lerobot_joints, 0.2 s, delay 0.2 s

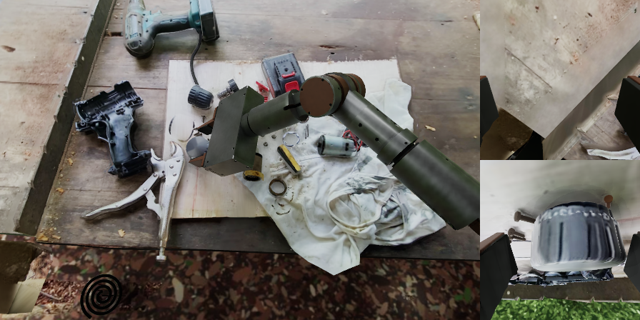R joints -54 89 60 -54 52 57 127, 508 37 36, 13 64 -76, -98 21 1, 67. L joints -115 -108 74 -120 24 121 -26, 459 443 165, 28 0 -96, 62 -77 18, 72. Camera 226 -21 599, 40 -3 -91, -4 -100 2
{"right_j1.pos": -53.8, "right_j2.pos": 88.6, "right_j3.pos": 59.7, "right_j4.pos": -54.2, "right_j5.pos": 51.7, "right_j6.pos": 57.4, "right_j7.pos": 126.7, "right_grip.pos": 93, "left_j1.pos": -114.5, "left_j2.pos": -107.6, "left_j3.pos": 74.5, "left_j4.pos": -119.8, "left_j5.pos": 24.2, "left_j6.pos": 120.7, "left_j7.pos": -25.7, "left_grip.pos": 100}

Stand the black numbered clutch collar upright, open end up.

{"right_j1.pos": -53.8, "right_j2.pos": 88.7, "right_j3.pos": 59.7, "right_j4.pos": -53.9, "right_j5.pos": 51.7, "right_j6.pos": 57.2, "right_j7.pos": 126.6, "right_grip.pos": 64, "left_j1.pos": -114.5, "left_j2.pos": -107.6, "left_j3.pos": 74.5, "left_j4.pos": -119.8, "left_j5.pos": 24.2, "left_j6.pos": 120.7, "left_j7.pos": -25.7, "left_grip.pos": 100}
